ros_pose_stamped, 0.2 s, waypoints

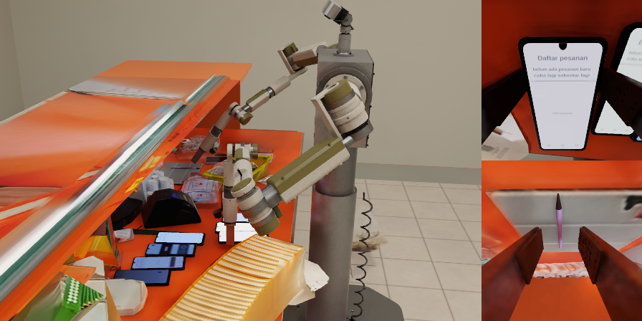R 602 -465 64, 58 0 -81, -1 100 -1, 39. L 347 175 28, 0 1 -100, 15 -99 -1, 79. Camera 98 1766 884, 12 -93 -34, -99 -13 0
right_pose: {position: {x: 0.6021, y: -0.4648, z: 0.0640}, orientation: {x: -0.006, y: 0.952, z: -0.001, w: 0.307}}
right_gripper: {position: 0.0393}
left_pose: {position: {x: 0.3465, y: 0.1751, z: 0.0279}, orientation: {x: -0.997, y: -0.078, z: -0.002, w: 0.003}}
left_gripper: {position: 0.0794}

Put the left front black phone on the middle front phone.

right_pose: {position: {x: 0.5709, y: -0.4654, z: 0.0713}, orientation: {x: -0.006, y: 0.943, z: -0.002, w: 0.332}}
right_gripper: {position: 0.0392}
left_pose: {position: {x: 0.3528, y: 0.1557, z: 0.0352}, orientation: {x: -0.998, y: -0.070, z: -0.001, w: 0.002}}
left_gripper: {position: 0.0389}
